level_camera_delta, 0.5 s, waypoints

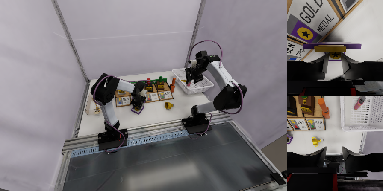R 361 526 724, -10 83 54, 98 0 19, 60. L -49 729 648, 17 94 31, 87 0 -50, 43. Camera 756, 0 68 74, 100 0 0

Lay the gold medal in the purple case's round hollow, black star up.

R500500500500500500501 L499502502500498499457
